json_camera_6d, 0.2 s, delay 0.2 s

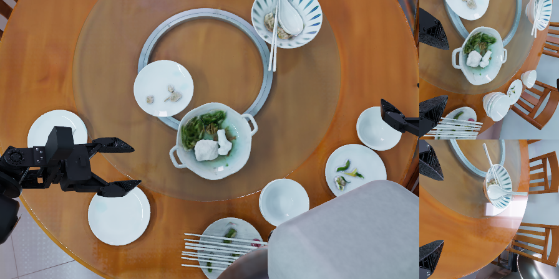R 431 -113 825, -32 -62 72, 92 -39 8, 92. L -165 60 812, 80 1 60, 29 87 -40, 74. Camera 1002, 0 -20 -98
{"right": {"position": [0.431, -0.113, 0.825], "rotation": [-0.227, -0.684, -0.693, 0.919, -0.385, 0.080], "gripper": 0.092}, "left": {"position": [-0.165, 0.060, 0.812], "rotation": [0.529, -0.492, -0.691, 0.288, 0.870, -0.400], "gripper": 0.074}}

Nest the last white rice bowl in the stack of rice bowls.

{"right": {"position": [0.431, -0.113, 0.825], "rotation": [-0.227, -0.684, -0.693, 0.919, -0.385, 0.080], "gripper": 0.092}, "left": {"position": [-0.228, 0.080, 0.790], "rotation": [0.414, -0.690, -0.594, 0.494, 0.718, -0.490], "gripper": 0.074}}
